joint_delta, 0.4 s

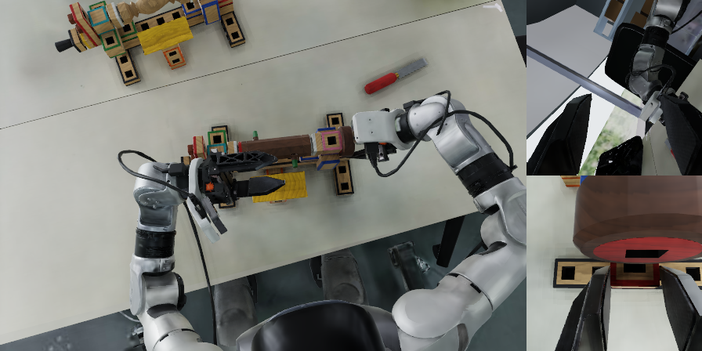R joints -55 -73 54 13 38 7 67, 291 -161 70, 7 65 -76, 99 -11 0, 31. L joints -42 28 -15 12 -27 -51 -69, 241 -3 246, -14 -96 22, -46 -13 -88, 50. Camera 146 32 834, 16 -4 -99, -22 -98 0

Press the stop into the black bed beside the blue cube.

R508508508511491488499469 L500500500500500500500501
